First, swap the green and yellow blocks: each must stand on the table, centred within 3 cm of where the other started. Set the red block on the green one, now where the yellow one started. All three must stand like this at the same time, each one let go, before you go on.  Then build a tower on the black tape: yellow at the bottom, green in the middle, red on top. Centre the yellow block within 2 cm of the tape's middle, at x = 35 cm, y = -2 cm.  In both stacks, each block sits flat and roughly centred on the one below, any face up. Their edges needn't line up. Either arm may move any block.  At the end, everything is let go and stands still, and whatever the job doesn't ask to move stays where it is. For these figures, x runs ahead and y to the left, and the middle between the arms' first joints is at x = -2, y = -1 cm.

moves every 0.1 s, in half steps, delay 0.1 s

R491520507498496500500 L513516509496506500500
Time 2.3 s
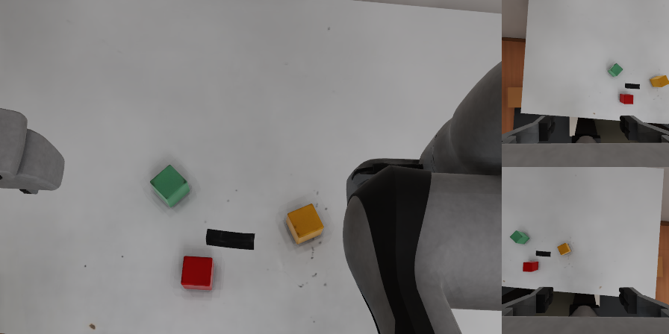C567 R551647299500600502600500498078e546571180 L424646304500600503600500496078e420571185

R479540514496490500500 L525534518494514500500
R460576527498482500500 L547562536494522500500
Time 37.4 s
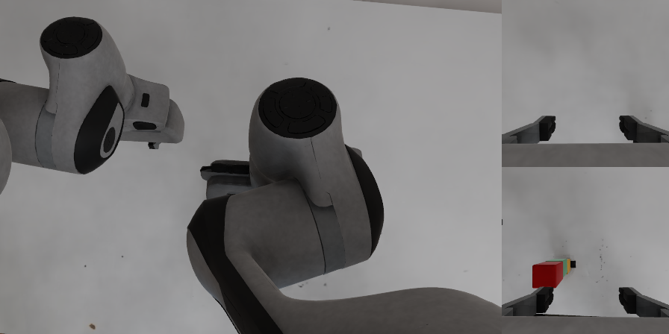C567 R513675309501600500600499494078e543563212 L449698342500600500600500495077e431571255

R524496496
R508498497
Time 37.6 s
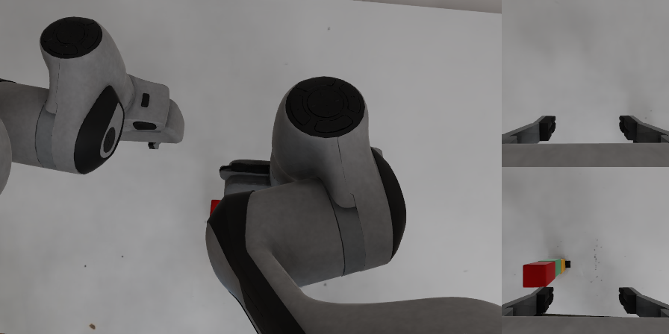C567 R517675309501600500600499494078e544563210 L449698342500600500600500495077e431571255

hold
hold
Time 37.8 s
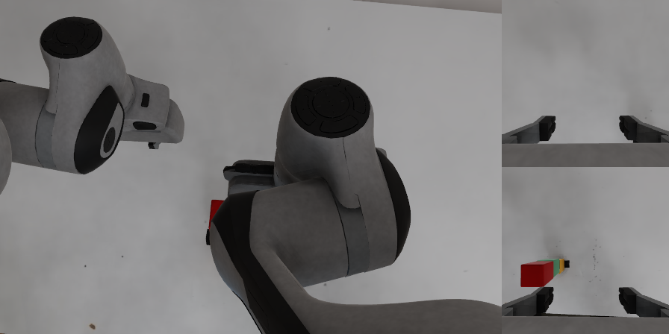C567 R518675308501600500600499494078e544563210 L449698342500600500600500495077e431571255

hold
hold
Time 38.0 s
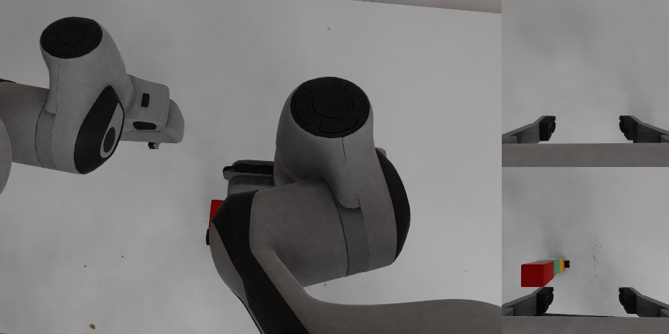C567 R518675308501600500600499494078e544563210 L449698342500600500600500495077e431571255

hold
hold
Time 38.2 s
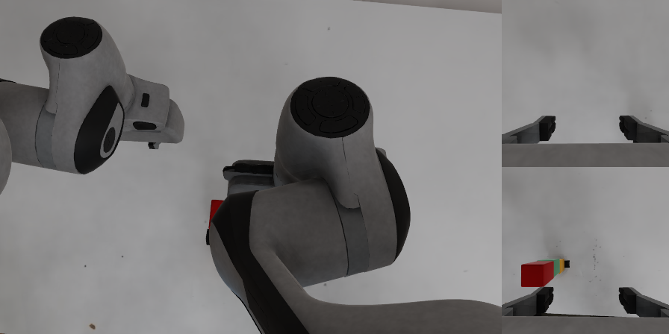C567 R518675308501600500600499494078e544563210 L449698342500600500600500495077e431571255

hold
hold
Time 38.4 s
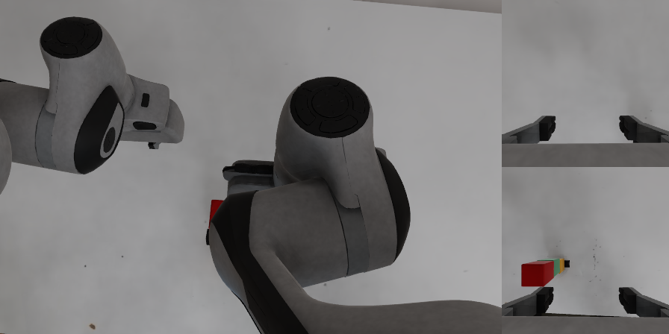C567 R518674308501600500600499494078e544563209 L449698342500600500600500495077e431571255

hold
hold
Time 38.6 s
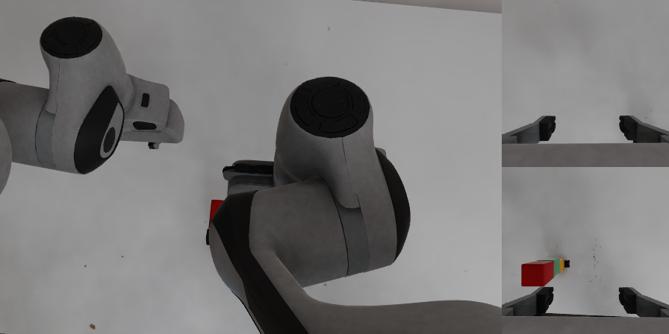C567 R518674308501600500600499494078e544563209 L449698342500600500600500495077e431571255

hold
hold
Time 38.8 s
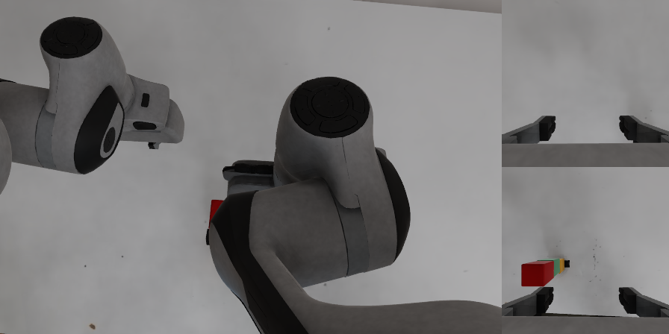C567 R518674308501600500600499494078e544563209 L449698342500600500600500495077e431571255

done
